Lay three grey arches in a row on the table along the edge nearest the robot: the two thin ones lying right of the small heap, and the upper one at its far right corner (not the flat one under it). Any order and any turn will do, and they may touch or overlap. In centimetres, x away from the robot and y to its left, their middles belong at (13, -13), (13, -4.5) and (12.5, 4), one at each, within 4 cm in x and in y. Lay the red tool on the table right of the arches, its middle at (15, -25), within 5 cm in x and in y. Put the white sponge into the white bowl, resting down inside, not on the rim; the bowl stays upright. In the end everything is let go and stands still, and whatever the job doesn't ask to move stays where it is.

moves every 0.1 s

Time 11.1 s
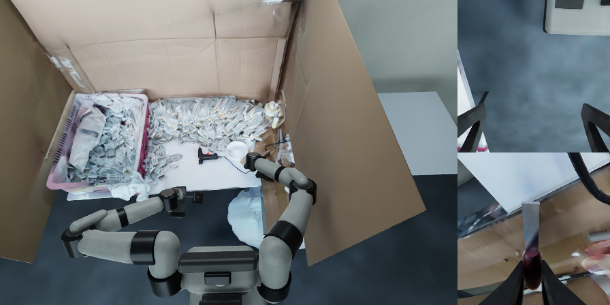C560 R546796389527595487542500591015e560700334 L443778347498600496507496400090e393688294

R467501508501489501490
R466501509501488500490
R458501509500486501490
R469500507500491502490
R473500507501491501490
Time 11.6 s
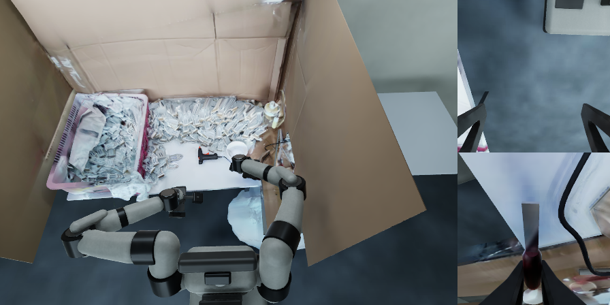C560 R532796391528596492527500596015e553701337 L443778347498600496507496400090e393688294

R470501509501489500490
R459501509500486500490
R467500506500490501490
R470500506500491501490
R470502508500489500490
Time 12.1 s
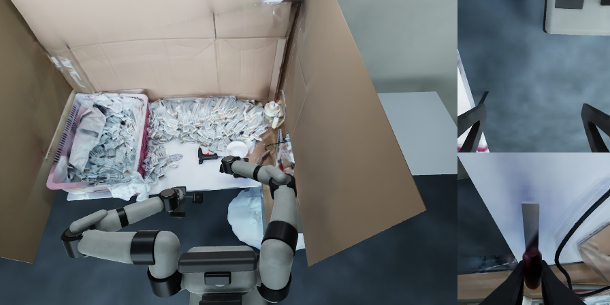C560 R519796394530595496511500599015e544702339 L443778347498600496507496400090e393688294

R462502508501487501490
R462510505500488502490
R472519504500491501490
R486524500499496500490
R492524497
